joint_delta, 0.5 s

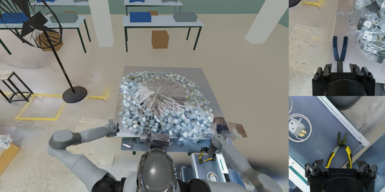R joints -152 -1 95 100 -18 30 -65, 325 -508 51, 0 0 -100, 73 68 0, 90. L joints 131 33 -64 -107 -142 12 -41, 529 316 90, 45 6 -89, 14 -99 0, 51. Camera -129 46 1280, 69 0 -72, 2 -100 2

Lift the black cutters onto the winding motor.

R491493492498491489518501 L508500501504505498508499
